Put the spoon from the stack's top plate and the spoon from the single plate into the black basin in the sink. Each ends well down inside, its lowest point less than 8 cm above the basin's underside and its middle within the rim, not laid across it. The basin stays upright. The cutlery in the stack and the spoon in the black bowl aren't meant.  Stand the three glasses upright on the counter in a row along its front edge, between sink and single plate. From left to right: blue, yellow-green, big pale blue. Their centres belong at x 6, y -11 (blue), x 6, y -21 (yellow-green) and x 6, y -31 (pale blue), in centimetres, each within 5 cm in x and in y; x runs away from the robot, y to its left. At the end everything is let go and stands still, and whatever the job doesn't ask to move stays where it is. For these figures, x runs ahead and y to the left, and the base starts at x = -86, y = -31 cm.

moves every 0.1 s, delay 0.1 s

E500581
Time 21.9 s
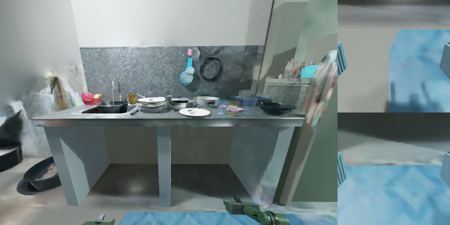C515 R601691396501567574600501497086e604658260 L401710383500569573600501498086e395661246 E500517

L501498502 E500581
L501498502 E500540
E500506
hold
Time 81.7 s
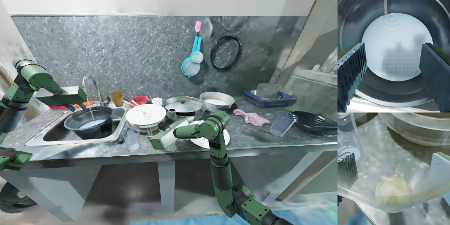C531 R482592353440557556569500573066e555627298 L378575385487584553597500524049e349579315 E500531

R501503501
R500504501
R500504500
R500503500e512499507
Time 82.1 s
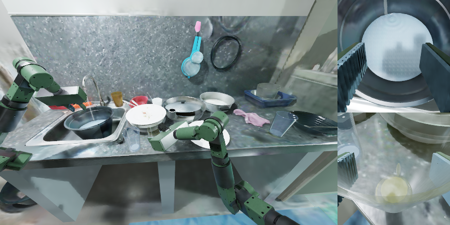C531 R482594353440557557569500573066e560627301 L378575385487584553597500524049e349579315 E500531

Re511498508
R500500500
R500500500
hold
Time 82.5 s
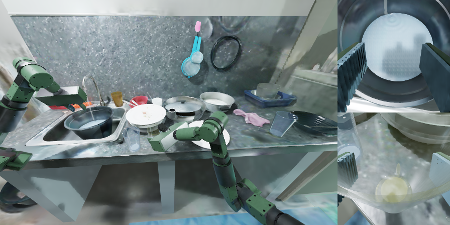C531 R482594353440556557569500573066e562627302 L378575385487584553597500524049e349579315 E500531

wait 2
R500500500500500500521
R500500500500500500521
R500500500500500500514
hold
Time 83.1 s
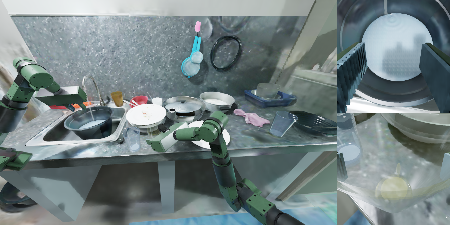C531 R482594353440557556569500573086e562627302 L378575385487584553597500524049e349579315 E500531

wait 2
R508488492502500502500
R517477484503500504500
R520474482503500504500
R520474482504500504500
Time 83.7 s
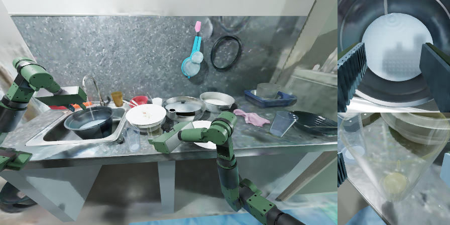C531 R487589349438553558569500573086e563626303 L378575385487584553597500524049e349579315 E500531

R520473482504500504500e506491511
R520474482504500504500e506489513
R511484490503500502500
R503495497
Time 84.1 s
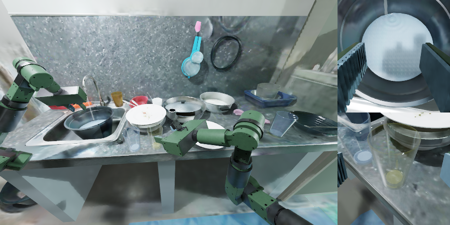C531 R495579342436547561569500573086e565624306 L378575385487584553597500524049e349579315 E500531

hold
hold
R506498506500502500500e501499501
R522494522501508501500e505499502
R546489542503515501500e511499504
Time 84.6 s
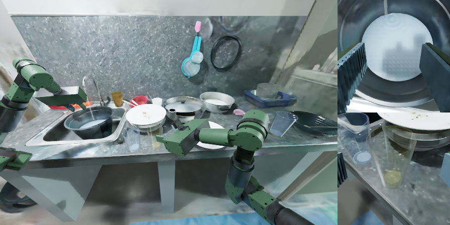C531 R497577343437546562571500571086e565623307 L378575385487584553597500524049e349579315 E500531

R573485556504522501500e516499506
R598484562503528501500e520498507
R619487561502533501500e524498508
R638491551501536501500e528498508
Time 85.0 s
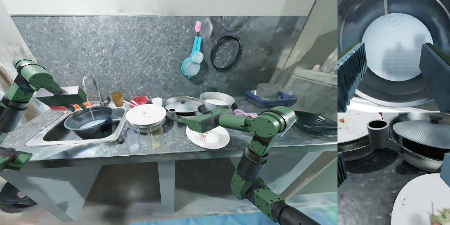C531 R531572367462542582591498542086e572623309 L378575385487584553597500524049e349579315 E500531

R650497535498537501500e529497508
R654504516496538501500e529496508
R648510496494536501500e529496506
R635515480493533503500e528496505
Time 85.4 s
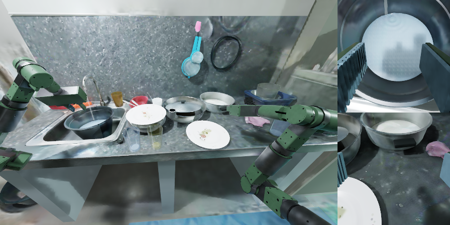C531 R594572379510546588599499489086e584621312 L378575385487584553597500524049e349579315 E500531

R616518470493529504500e526496504
R592518467493524504500e522496503
R565515471494517503500e516496502
R537509481496510502500e509498501
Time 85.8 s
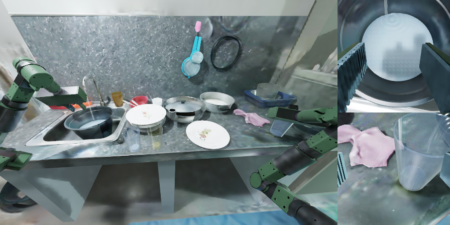C531 R638580367539556573588501452086e593620314 L378575385487584553597500524049e349579315 E500531

R514503492499504501500e504499501
R502500499
hold
hold
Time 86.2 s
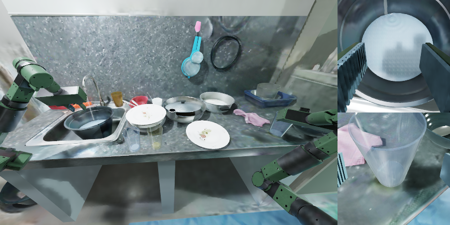C531 R645581364543558569585501447086e595620314 L378575385487584553597500524049e349579315 E500531

hold
R501503504
R503507508
R504509510
R503509510
R503509510e490504496
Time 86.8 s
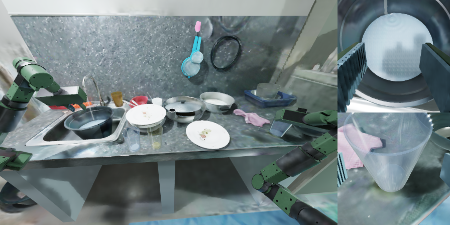C531 R646583367544557570585500447086e594622312 L378575385487584553597500524049e349579315 E500531

R503508509e490503497
R502507508
R501504504
R502504504
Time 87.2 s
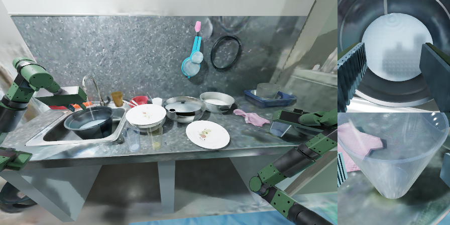C531 R647586370544557569585500447086e592623311 L378575385487584553597500524049e349579315 E500531

R503504506
R503505505
R503504505
R503504505
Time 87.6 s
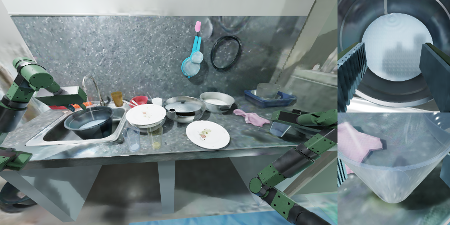C531 R648588372544557569585500447086e592624310 L378575385487584553597500524049e349579315 E500531

R502503504
R502503503
R502503503
R502503503
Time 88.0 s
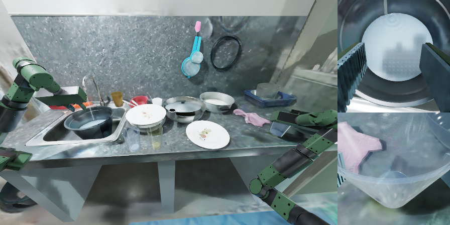C531 R649590374544557569585500447086e592625309 L378575385487584553597500524049e349579315 E500531

R502503503
R502503503
R502502503
R501502503
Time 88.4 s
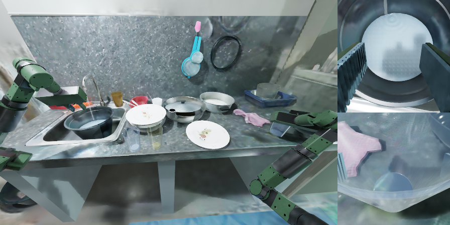C531 R650591375544557570585500447086e592626309 L378575385487584553597500524049e349579315 E500531

R502502503
R502503503
R502503504
R501502503
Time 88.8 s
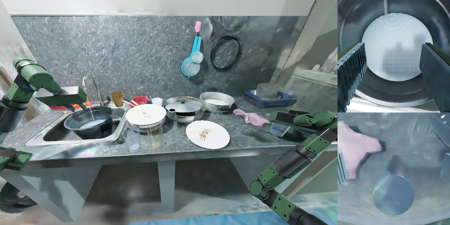C531 R651592377544557570585500447086e592626308 L378575385487584553597500524048e349579315 E500531

hold
hold
hold
hold
R500500500500500500460
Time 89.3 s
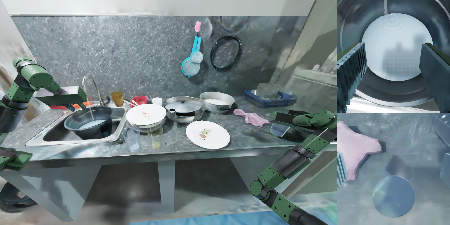C531 R651592377544557569585500447086e592626308 L378575385487584553597500524048e349579315 E500531

R500500500500500500460
R500500500500500500460
R500500500500500500460
R501500500500500500460
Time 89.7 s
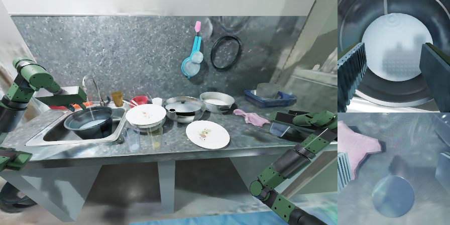C531 R651592377544557570585500447077e592626309 L378575385487584553597500524048e349579315 E500531

R497487500500498500490
R493473500500495500490
R483469500500489500490
R474470499500484500490
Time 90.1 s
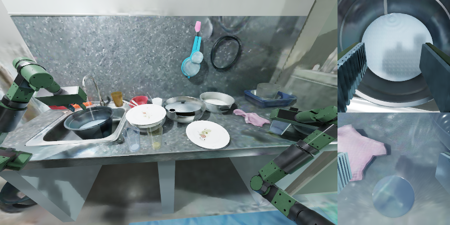C531 R648587377539558571588501452077e593621312 L378575385487584553597500524048e349579315 E500531

R471472499501483500490
R472472499501483500490
R484483500500490500490
R497493500
